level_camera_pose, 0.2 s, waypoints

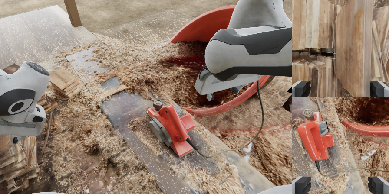R 231 419 413, 0 100 0, 95 0 30, 76. L -485 511 316, -60 70 -39, 59 72 37, 78. Camera 725, -2 72 69, 100 3 0
R558605353500600500595500530076 L379628329440570461559572537078

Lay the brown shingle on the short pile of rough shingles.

R558605353500600500595500530078 L379630329440570462560571537078
